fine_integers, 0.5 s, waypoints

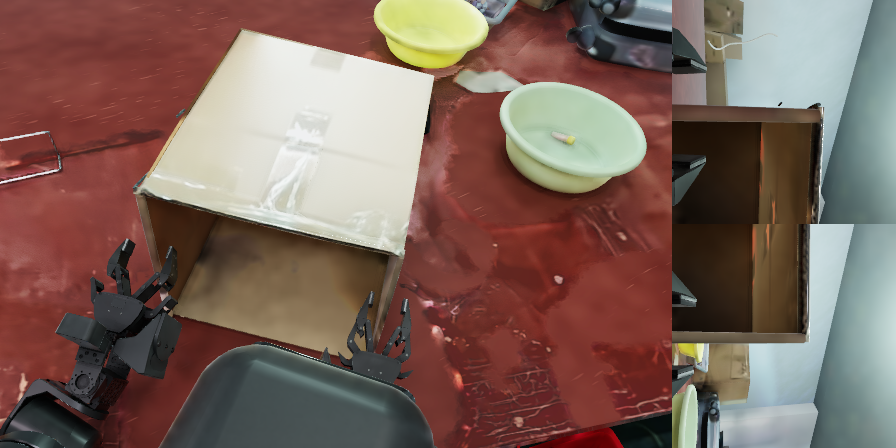R 457 -37 203, 93 6 36, 6 -100 -1, 43. L 434 346 201, 94 6 35, 5 -100 3, 63. Camera -14 -24 910, 64 11 -76, 27 -96 9
45694,-3691,20288,-17463,-384,-25367,4295,43373,34574,20054,-17746,-817,-25556,6272

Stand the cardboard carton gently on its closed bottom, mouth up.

48034,-3663,20268,-17441,-401,-25371,3522,46271,34787,20100,-17645,-785,-25625,4390
